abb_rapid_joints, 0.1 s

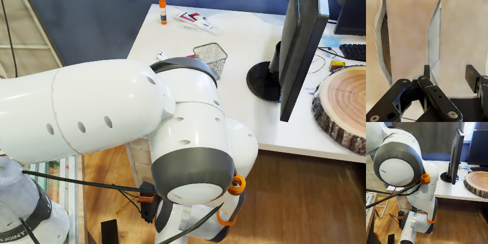R joints -10 76 6 -117 103 109 -103, 366 220 -129, 28 92 -27, 10 25 96, 53. Camera 251 -308 745, 16 62 -77, 97 -25 0
MoveAbsJ [-10.3,76.1,5.6,-116.7,102.7,108.6,-102.7], vmax, fine, tool0;
g_MoveTo 52.8;

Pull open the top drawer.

MoveAbsJ [-10.8,74.7,6.5,-119.5,99.3,104.4,-104.5], vmax, fine, tool0;
g_MoveTo 87.6;
